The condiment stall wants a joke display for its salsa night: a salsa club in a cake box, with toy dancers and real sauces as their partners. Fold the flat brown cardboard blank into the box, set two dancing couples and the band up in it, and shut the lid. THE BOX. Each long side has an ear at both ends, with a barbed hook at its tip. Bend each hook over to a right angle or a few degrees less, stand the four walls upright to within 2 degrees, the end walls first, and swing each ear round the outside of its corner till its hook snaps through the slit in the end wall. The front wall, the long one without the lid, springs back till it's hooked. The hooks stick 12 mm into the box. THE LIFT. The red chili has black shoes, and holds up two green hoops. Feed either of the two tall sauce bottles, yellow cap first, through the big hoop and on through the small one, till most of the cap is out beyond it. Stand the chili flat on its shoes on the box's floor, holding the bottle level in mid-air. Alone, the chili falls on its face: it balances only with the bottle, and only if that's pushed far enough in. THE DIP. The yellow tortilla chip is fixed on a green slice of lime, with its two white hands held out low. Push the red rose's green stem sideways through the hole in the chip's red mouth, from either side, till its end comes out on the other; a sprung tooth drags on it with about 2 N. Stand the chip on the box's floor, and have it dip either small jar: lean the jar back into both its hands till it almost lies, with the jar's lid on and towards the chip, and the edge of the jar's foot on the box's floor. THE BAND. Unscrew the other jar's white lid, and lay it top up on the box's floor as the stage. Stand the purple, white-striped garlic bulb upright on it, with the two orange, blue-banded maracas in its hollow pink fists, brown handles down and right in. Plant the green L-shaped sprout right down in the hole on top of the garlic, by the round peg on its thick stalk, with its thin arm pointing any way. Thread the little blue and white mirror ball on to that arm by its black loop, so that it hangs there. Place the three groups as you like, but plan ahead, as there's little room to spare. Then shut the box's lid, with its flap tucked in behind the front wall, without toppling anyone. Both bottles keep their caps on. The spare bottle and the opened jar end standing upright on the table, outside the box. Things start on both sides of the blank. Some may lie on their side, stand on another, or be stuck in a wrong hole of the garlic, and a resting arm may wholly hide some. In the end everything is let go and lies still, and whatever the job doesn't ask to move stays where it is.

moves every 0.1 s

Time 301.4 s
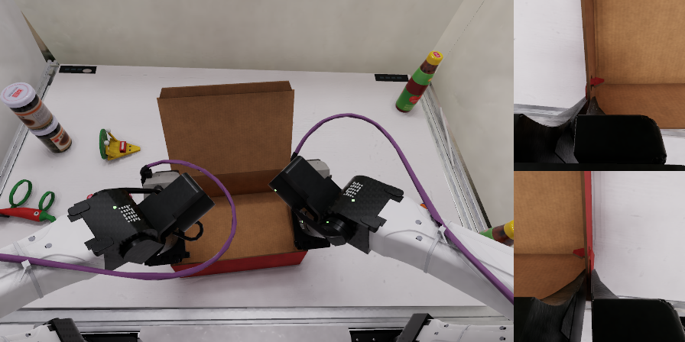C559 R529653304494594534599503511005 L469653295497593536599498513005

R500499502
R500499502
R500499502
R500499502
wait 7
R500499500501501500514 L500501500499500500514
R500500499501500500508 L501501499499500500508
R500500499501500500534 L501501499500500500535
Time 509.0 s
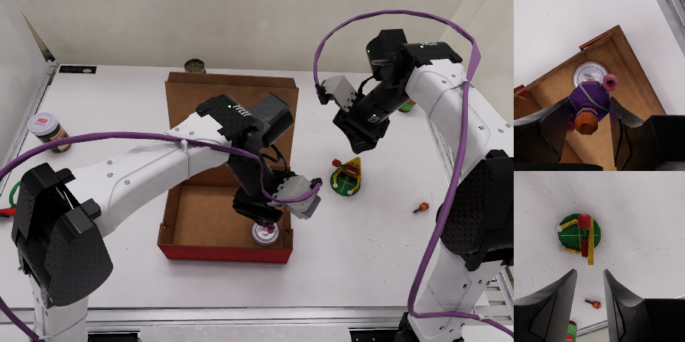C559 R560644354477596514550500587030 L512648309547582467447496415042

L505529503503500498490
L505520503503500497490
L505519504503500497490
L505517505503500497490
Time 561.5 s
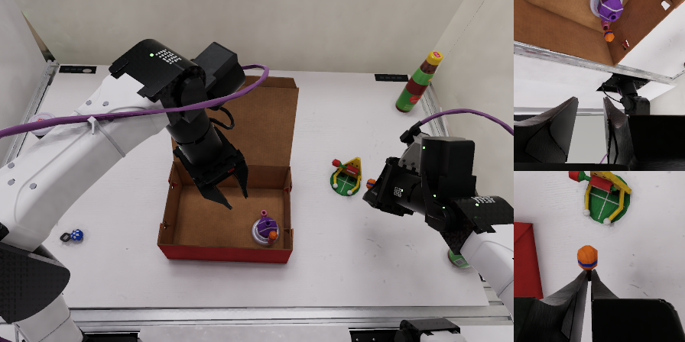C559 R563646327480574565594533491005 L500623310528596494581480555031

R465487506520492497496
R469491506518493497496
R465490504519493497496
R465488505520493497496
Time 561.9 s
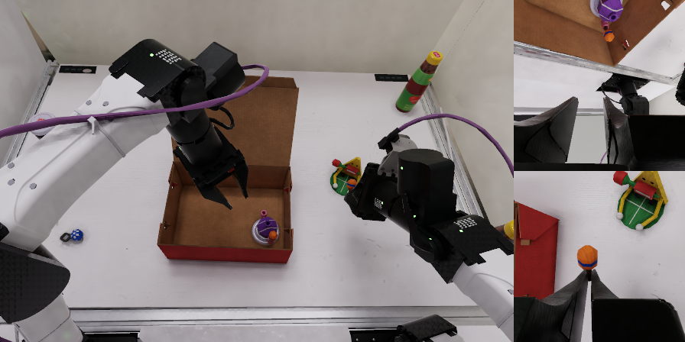C559 R552643325474564572595531506005 L500623310528596494581480555031

R470489506518495497496
R467488504520494497496
R466487504521495497496
R471489504520496497496
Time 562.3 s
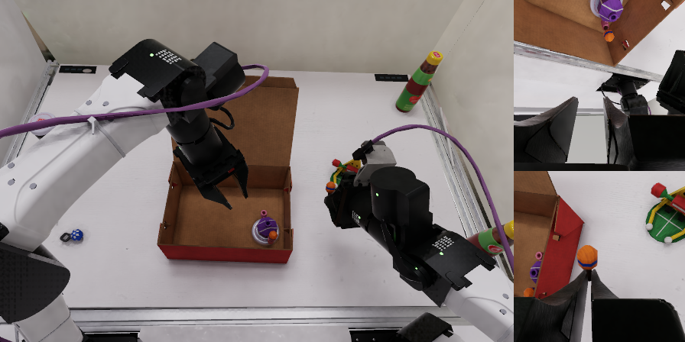C559 R540642322467555577594526521005 L500623310528596494581480555031

R467487502521494497496
R467486503523495497496
R472487504521496497496
R467488501522494497496
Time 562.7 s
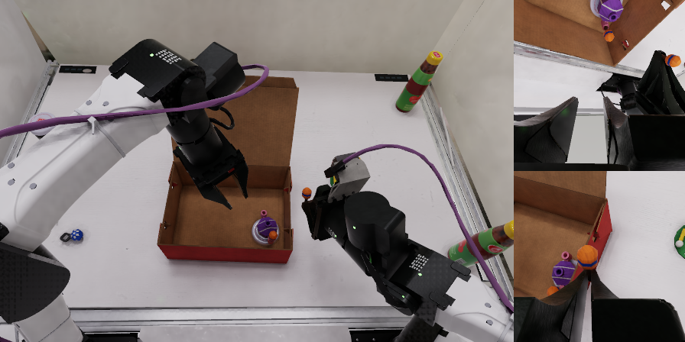C559 R528640319460543581592520535005 L500623310528596494581480555031

R467488501523494496496
R473490501520496497496
R468490497521494496496
R468488498523494497496
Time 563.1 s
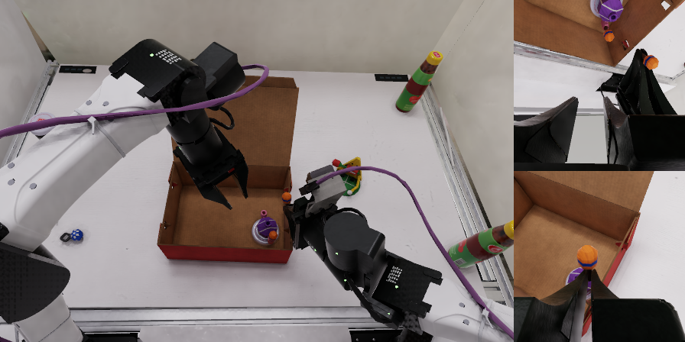C559 R518639316454533583589510545005 L500623310528596494581480555031

R474490499520496497496
R473491496520494497496
R476487497520495499496
R476488496520495499496
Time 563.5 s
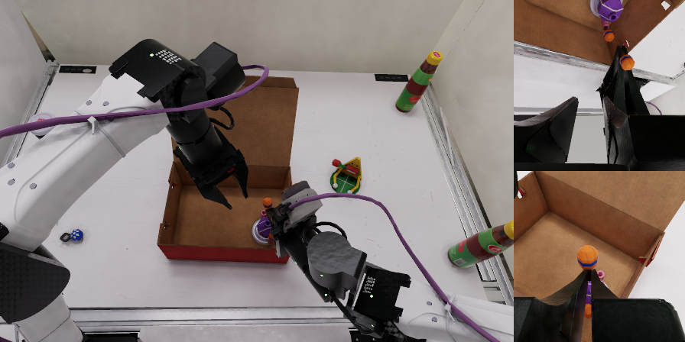C559 R509639313448523582584499554005 L500623310528596494581480555031

R482491496515496499496
R487489498514498500496
R489488499513498501496
R488492497512498500496
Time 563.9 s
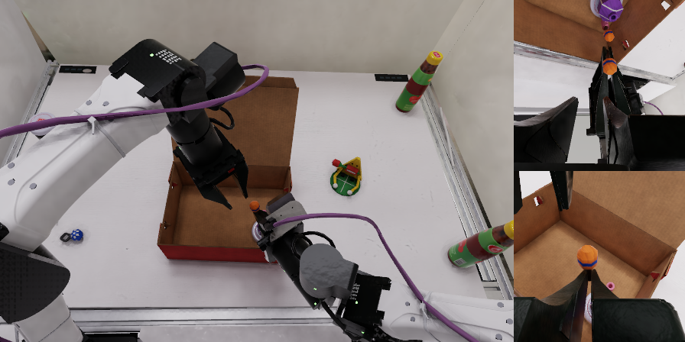C559 R504637312444515582581492557005 L500623310528596494581480555031

R489497496510498499496
R492496496510498499496
R495496497508499500496
R496496498508499500496
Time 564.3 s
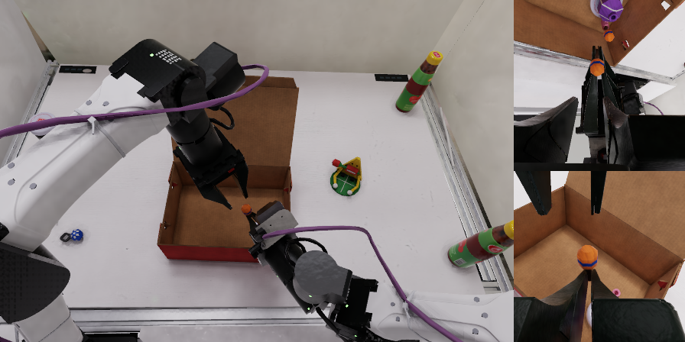C559 R500637310442511581579487559005 L500623310528596494581480555031

R495497497507499500496
R494499496507498499496
R496499496506499500496
R499499498505500500496
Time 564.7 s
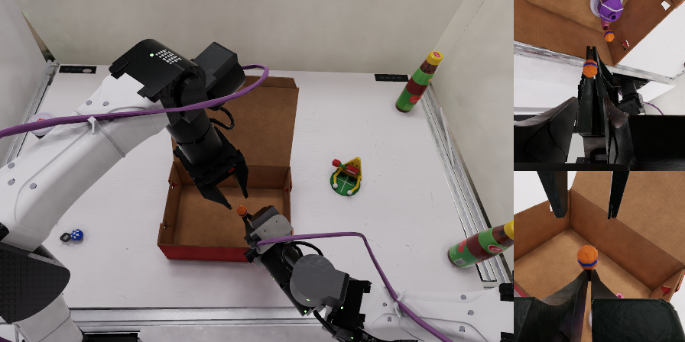C559 R498637310440508580578484560005 L500623310528596494581480555031

R501498499504500501496
R502499499503501500496
R502501499
R502501499
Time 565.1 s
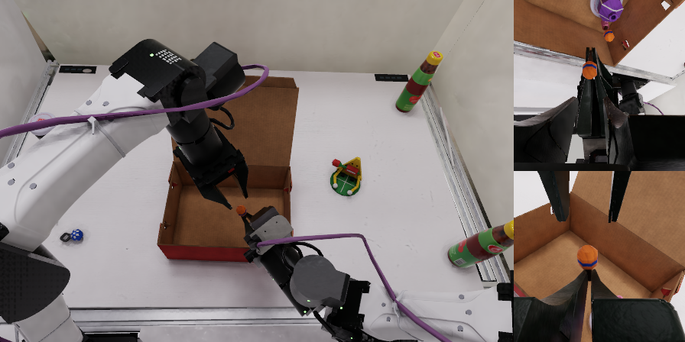C559 R498636310440507580578484560005 L500623310528596494581480555031

R502501499
R502501499
R502501498
R502501498
R502502499
R502502499
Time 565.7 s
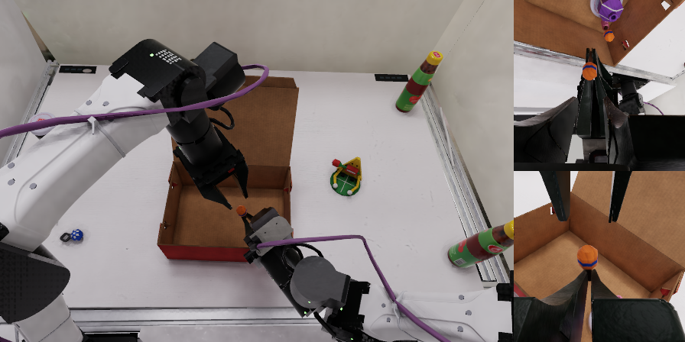C559 R498636310440507580578484560005 L500623310528596494581480555031

R501502499
R501502499
R501502499
R501502499
R501502499
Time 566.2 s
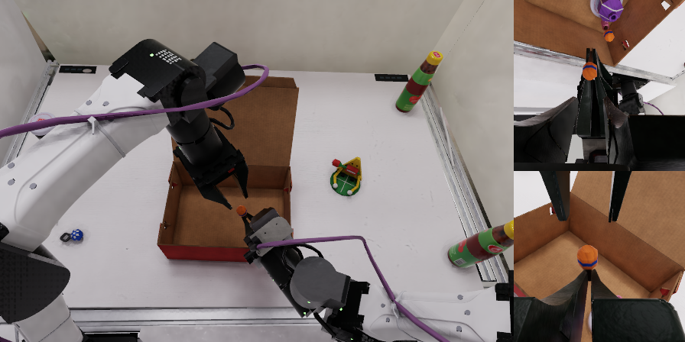C559 R498636310440507580578483560005 L500623310528596494581480555031

R501502499
hold
hold
hold
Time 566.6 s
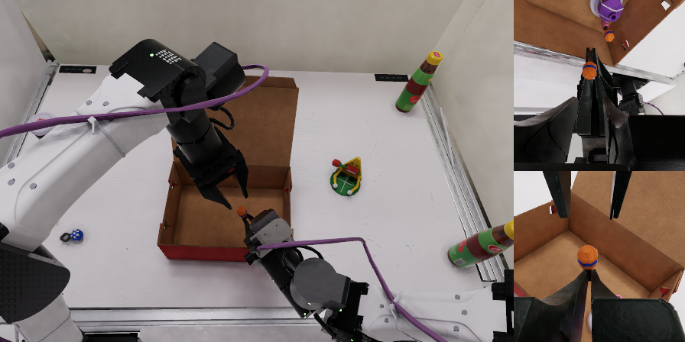C559 R499637309441506580579483560005 L500623310528596494581480555031

hold
hold
hold
hold
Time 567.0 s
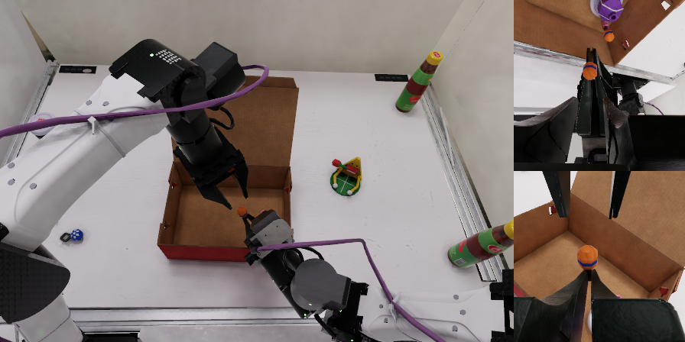C559 R499636309441506580579483559005 L500623310528596494581480555031

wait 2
L501508499496500497500
L502516499493501495500
L503515499493501495500
L506511503494502493500
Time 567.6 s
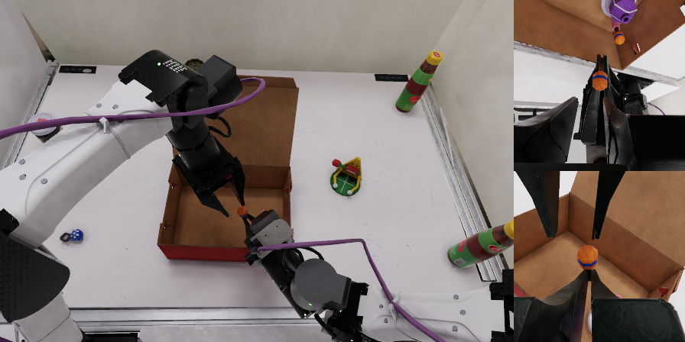C559 R499636309441506580579483559005 L498628308527595487581485557031

L509508505496503491500
L508509504496503492500
L507509503497503493500
L508507502499503494500
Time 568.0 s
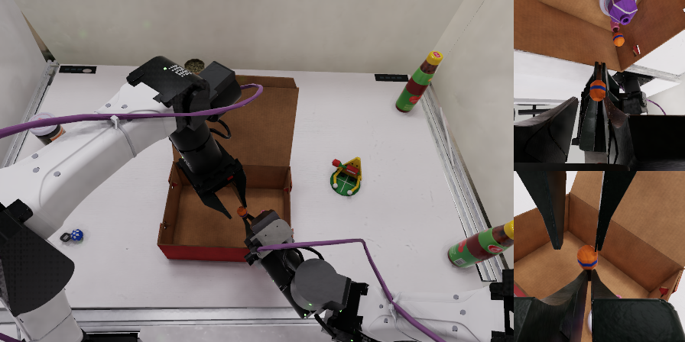C559 R499636309441506580579483559005 L499631309530594482581485557031

L508505502500503494500
L508506502500502495500
L508506501501502496500
L507505501501502496500
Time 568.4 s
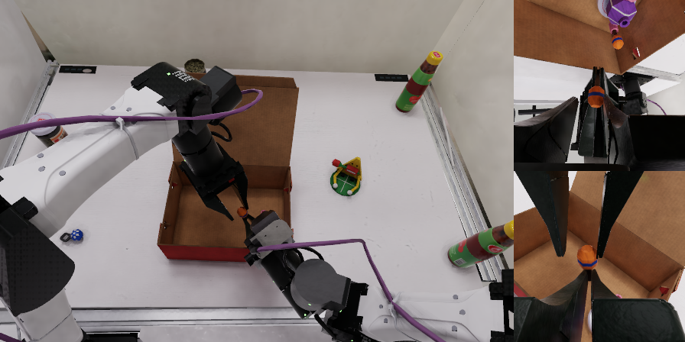C559 R499637309441506580579483559005 L500633309532593481581484557031

L507503501501502496500
L505500502501501496500
L505498502501501496500
L505498501500501496500
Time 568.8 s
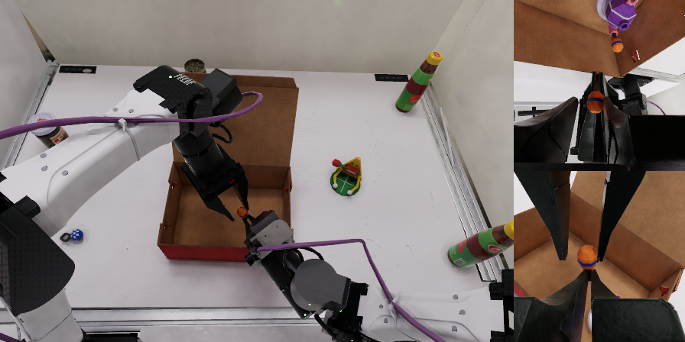C559 R499637309441506580579483559005 L500634309532593482581484557031

L505497501500501496500
L505497500500502496500
L505497500500502497500
L505497500500502497500
L505497500501502497500
L505497501501501496500
L505497501501501496500
L504497501501501496500
L504496501501501497500
L504496501501501497500
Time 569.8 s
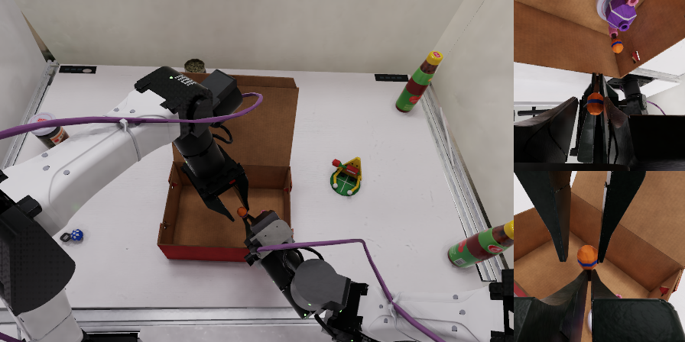C559 R499637309441506580579483559005 L501635309532593481581484557031

L504495501501501496500
L504495501501501496500
L504495501501501496500
L505495500501502496500
L505495500501502496500
L505496500501502496500
L505495501501501496500
L504495501501501496500
L505495501501501496500
L505495500501502496500
L505495500501502496500
L505495500501501496500
L504495501501501496500
L505495501501501496500
L505495501501501496500
L505495500501502496500
L505495500501502496500
L505495500501501496500
L504495501501501496500
L504495501501501496500
L504495501501501496500
L505495500501502496500
L505495500501502496500
L505496500501502497500
L504496501501501497500
L504496501501501497500
L503496501501501497500
L504496501501501497500
L504496501501501497500
L504496501501501497500
L503496501501501497500
L503496501501501497500
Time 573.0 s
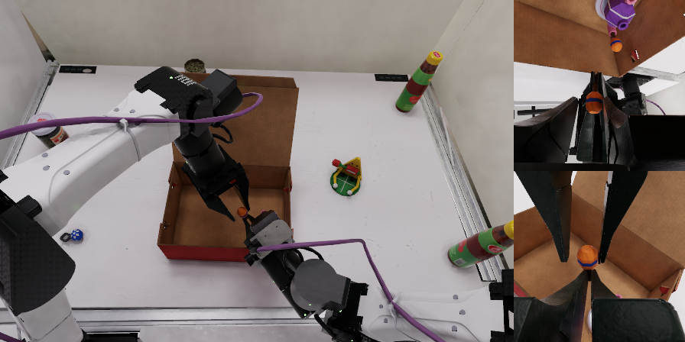C559 R499637309441506580579482559005 L501635309533593481581483557031

L503496501501501497500
L503496500
L503497500
L503497500
L502497500
L502497500
L502497500
L502497500
L501497500
L501497500
L501497500
L501497499
L501497499
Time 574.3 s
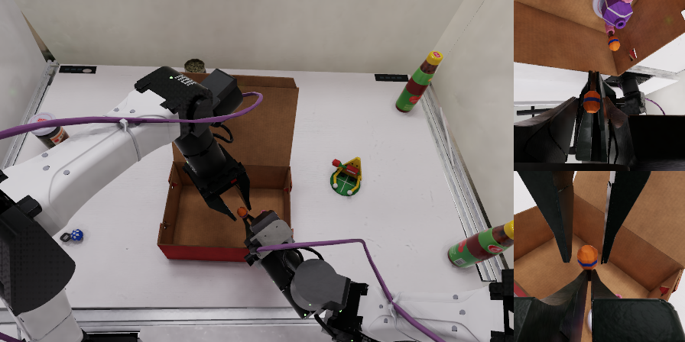C559 R499637309441506580579482559005 L501634309534592481580482557031

L501497499501501499470
L501497500501501499470
L501497500501501499480
L500498500501501499485
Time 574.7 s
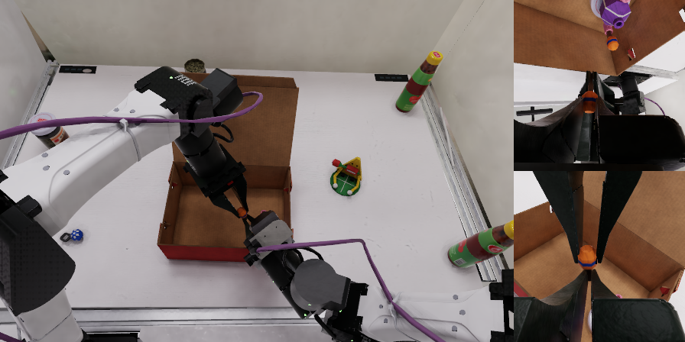C559 R499637309441506580578482559005 L502634309535592482580481556016

L500498500501501500485
L500498499500501500485
L499498499
L499498500
L500498500
L500498500
L500497500
L500498500
L500497500
L501498500
L500497500
L500497500
L500497501
L500498501
L500498500
L500498500
L501498500
L500498500
L500498500
L500498500
L500498500
L500498500
L500498500
L500498500
L500498500
L500498500
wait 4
R500501500500499500514
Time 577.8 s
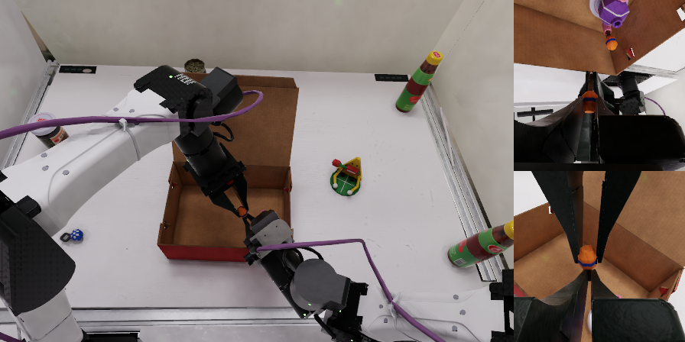C559 R499637309441506581579483559005 L502634310535592482581480556016

R500501500500499500512
R500501499500499500510
hold
hold
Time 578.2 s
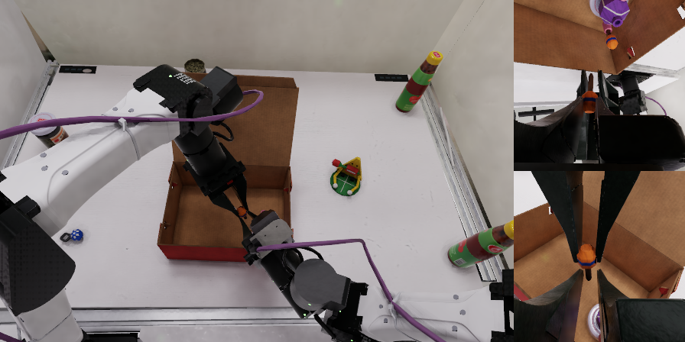C559 R499636309441506581579483559016 L502634309535592482581480555016

hold
R505501492
R509501486
R515501481
R518507479
R520513483498502496500
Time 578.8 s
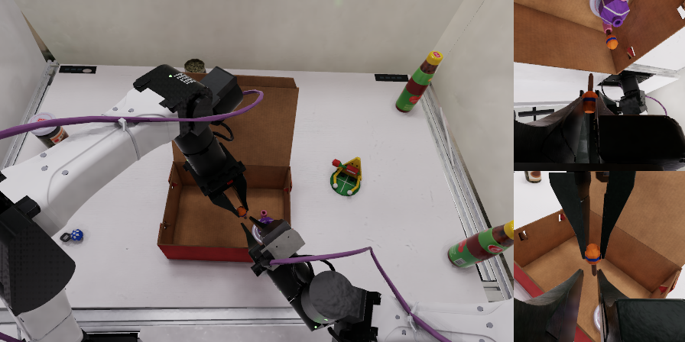C559 R500632304438501579578486561016 L502634309535592482581480555016

R519517487498503494500
R517519490498503493500
R514520493498503493500
R513519494498503493500
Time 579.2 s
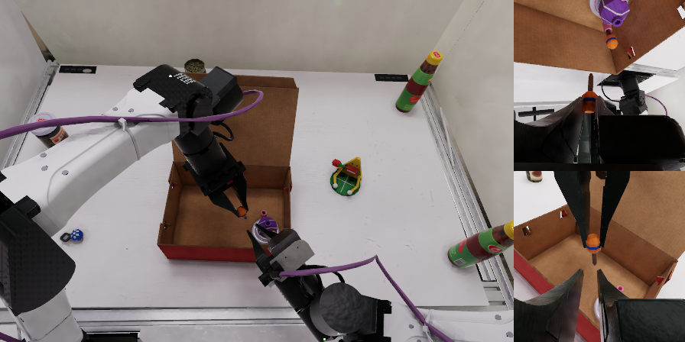C559 R503632301439501579578486561016 L502634309535592482581480555016

R513519494498502493500
R514518492498502494500
R515517492498502494500
R513518494498502494500
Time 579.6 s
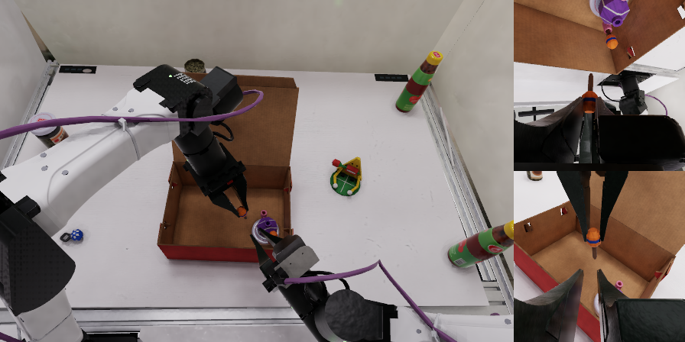C559 R504631299439501579578486561016 L502634309535592482581480555016

R511519497498502494500
R510519499498502493500
R509520499498502493500
R508519499498502494500
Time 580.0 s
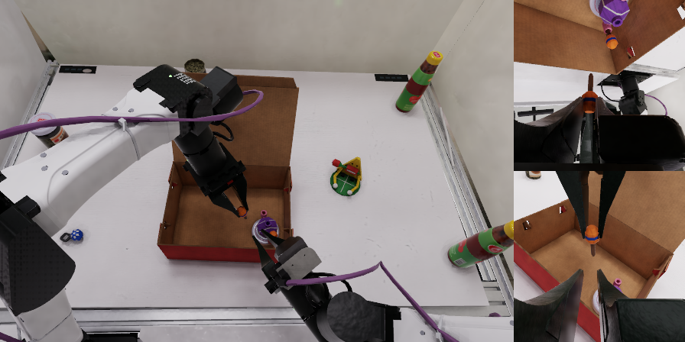C559 R505632299439502580579486560016 L502634309535592482581480556016

R507518498498501494500
R507518498498501494500
R507518498498501494500
R507517498498501495500
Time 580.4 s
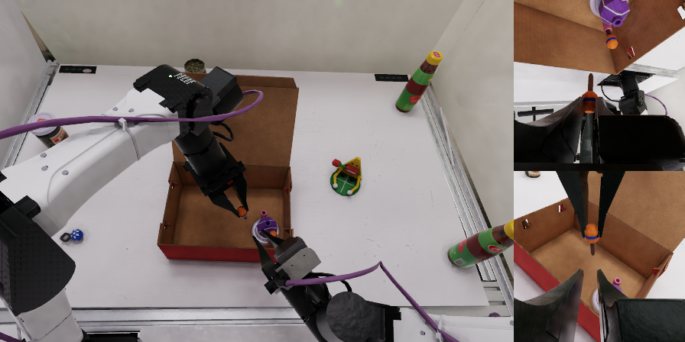C559 R505632299440502580579485560016 L502634309535592482581481556016

R507517499498501495500
R507517499498501495500
R507517499498501495500
R507516499498501495500
R507516499498501495500
R506515499499501496500
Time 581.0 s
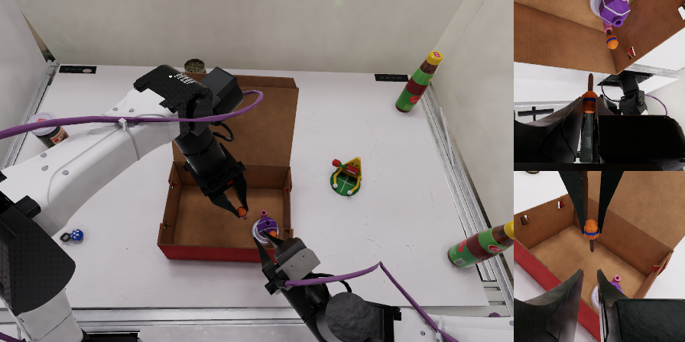C559 R505633298440503580578484560016 L502634309535592482581481556016

R505512499499501497500
R505511499499501497500
R504509499499501497500
R504509499
R504509499
R504509500
R504509500
R504509499
R504509499
R504509499
R504509499
R514510510495502496500 L501496503500496504490
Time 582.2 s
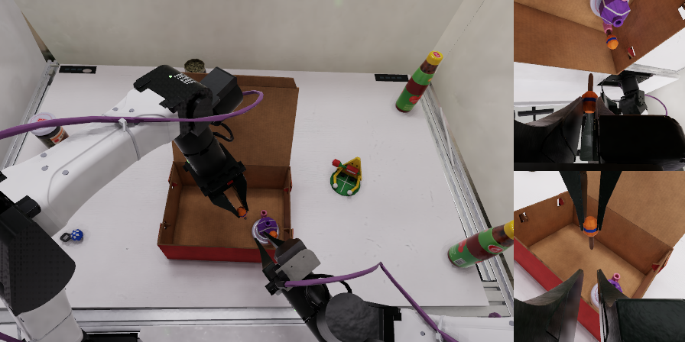C559 R506634298440504580578484560016 L502634309535592482581481556016

R525510521492503495500 L502492505500492508490
R523509520492503496500 L502492506500492508490
R526509522489502495500 L500494506501490509490
R523515518487498493500 L496499504500487510490
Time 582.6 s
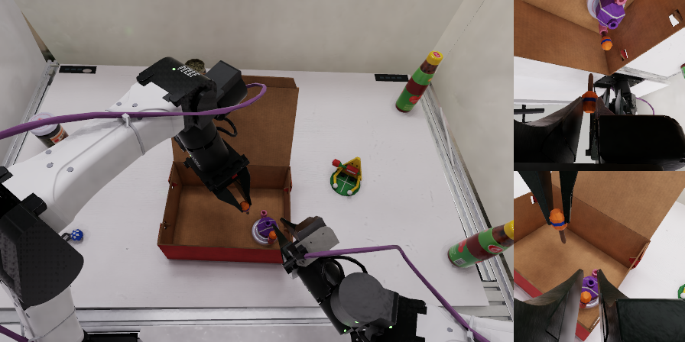C559 R515634306446510583582487555016 L503632311532593483577485562016

R527513521485498492500 L495501505500485511490
R531502522485499494500 L497503508501483511490
R528497517484497495500 L499506510502482510490
R528497514483496495500 L501508511502481509490
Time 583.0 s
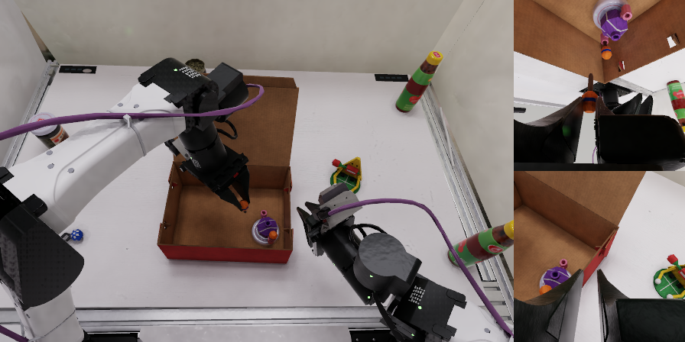C559 R528634315452522585585489551016 L502634313526595485567493574016

R530497510482497494500 L504512512502480507490
R530496507482496494500 L508516513501479507490
R530494505482496495500 L511517514502480505490
R532491503483497495500 L517517516503480504490
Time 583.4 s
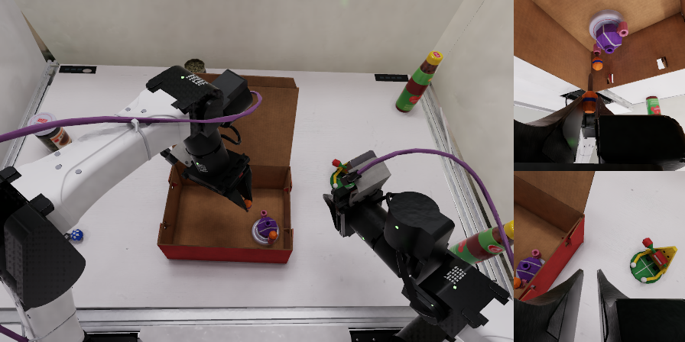C559 R541632321458537583588494548016 L503638316524596488553498585016

R533488501483497495500 L520521517502479504490
R532487500483496495500 L522522518502479504490
R533487498483497495500 L522524517502481503490
R533486495482498495500 L520524516502483503490
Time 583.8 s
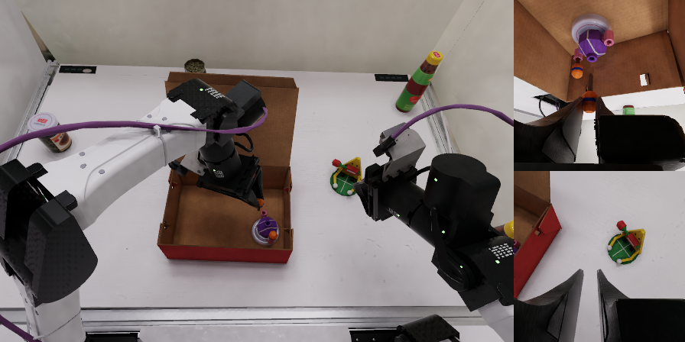C559 R554627323464550579590497543016 L509644319524597490537501593016

R530486493483498495500 L518522515502485502490
R528484491483498496500 L513520513503489502490
R524486489483499496500 L508517509504493502490
R520488487484499497500 L504514507504496502490
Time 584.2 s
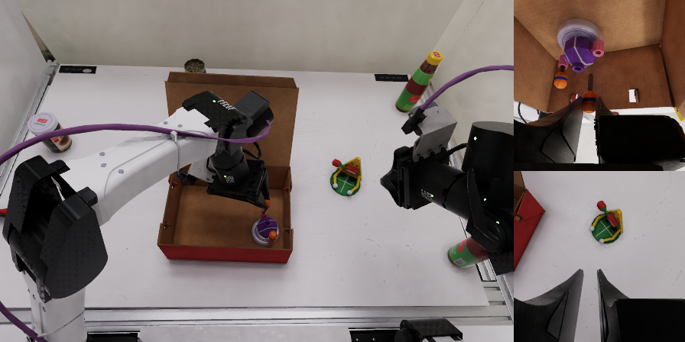C559 R564621323470563572592499539016 L512650321523597491527502596016

R515490488487498498500 L503511506504498501490
R511492488489499498500 L503507506504499501490
R509492489490499499500 L502505505504500501490
R506492491491499499500 L502503505503500501490
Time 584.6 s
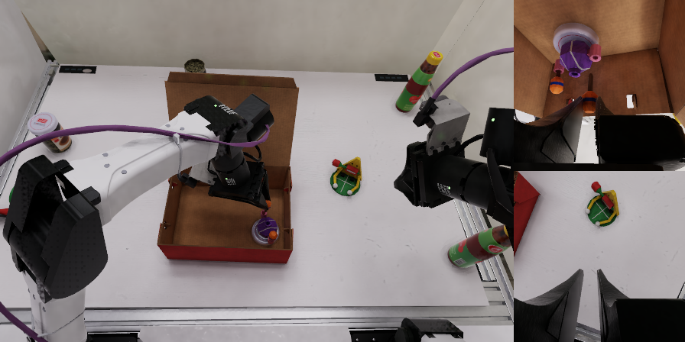C559 R568619320473571565593501537016 L513652322524597493526501597016

R507491493493500499500 L501502504503500502490
R506492494494500499500 L500502503503500502490
R507492495494501499500 L500502503503500502490
R508491496494501498500 L500502503503500502490
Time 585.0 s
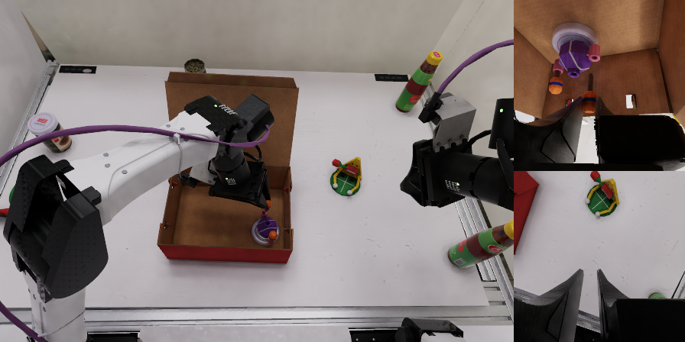C559 R570618318475575561594503535016 L513652322524597493526501597016

R507492497495501498500 L500502503503500502490
R506494498497500499500 L500502503503500502490
R504496499 L500502503503500502490
R504496501 L500502503503500502490
